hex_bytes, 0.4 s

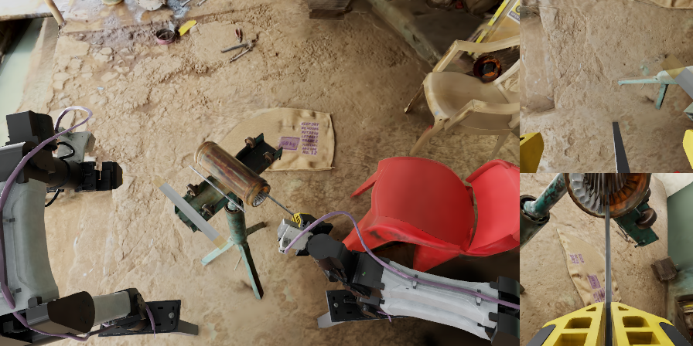R 93 738 302, -41 36 84, 41 -75 52, 4. L -396 591 342, -2 91 42, 100 0 7, 94. Camera 1583, -1 86 52, 100 1 0

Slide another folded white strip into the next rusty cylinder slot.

821801844800800800F61800800800800800800000
